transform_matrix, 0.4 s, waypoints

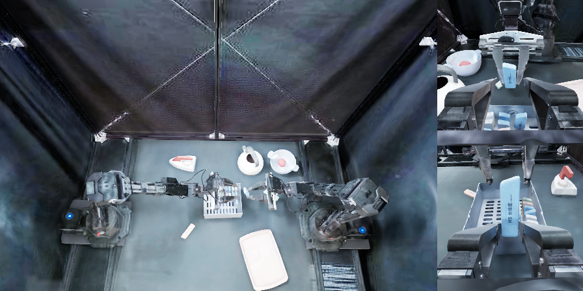R 114 -140 116, -3 95 -31, 100 2 -3, 20. L 111 -83 155, 6 -98 -21, -100 -6 1, 37. Camera -211 -2 1252, 44 0 -90, 1 -100 1
right matrix: 0.022 0.999 -0.027 0.114 0.315 0.019 0.949 -0.140 0.949 -0.029 -0.315 0.116; gripper: 0.020
left matrix: 0.027 -0.998 0.056 0.111 -0.207 -0.060 -0.977 -0.083 0.978 0.015 -0.208 0.155; gripper: 0.037

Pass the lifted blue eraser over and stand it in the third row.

right matrix: 0.022 0.999 -0.027 0.114 0.316 0.019 0.948 -0.140 0.948 -0.029 -0.316 0.116; gripper: 0.000
left matrix: 0.023 -0.999 0.035 0.113 -0.167 -0.038 -0.985 -0.110 0.986 0.016 -0.168 0.158; gripper: 0.039
